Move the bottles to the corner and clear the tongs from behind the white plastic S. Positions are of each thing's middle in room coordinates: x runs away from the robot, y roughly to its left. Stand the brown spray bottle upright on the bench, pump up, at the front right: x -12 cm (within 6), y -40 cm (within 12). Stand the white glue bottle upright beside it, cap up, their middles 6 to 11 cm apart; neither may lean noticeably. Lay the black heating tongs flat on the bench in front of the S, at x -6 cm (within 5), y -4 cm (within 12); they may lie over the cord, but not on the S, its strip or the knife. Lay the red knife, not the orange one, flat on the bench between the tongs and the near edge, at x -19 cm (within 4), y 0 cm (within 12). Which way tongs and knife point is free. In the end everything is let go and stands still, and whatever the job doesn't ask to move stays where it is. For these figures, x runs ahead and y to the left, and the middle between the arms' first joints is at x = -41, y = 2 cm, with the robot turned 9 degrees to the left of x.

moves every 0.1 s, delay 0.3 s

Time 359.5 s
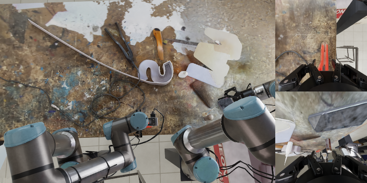C578 R613805294418552474530499404070 L508823271500600500502500400066

R462485556501523494500 L482463590500523500500
R462486556501523494500 L480476600500527500500
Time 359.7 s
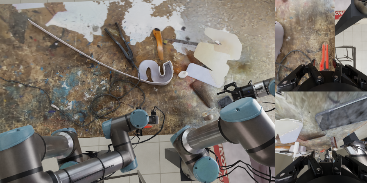C578 R610803301418554481521498402070 L507814274500600500501500400073

R461486556500523494500 L479485605500529500500
R461489555500523495500 L479490607500531500500
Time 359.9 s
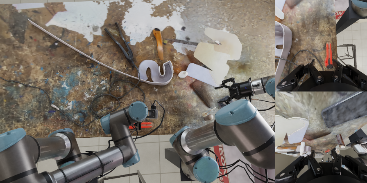C578 R606801308418556490511498401070 L506807282500600500494500400074

R460491555500523495500 L478492609500531500500
R459502551501522495500 L478493609500531500500
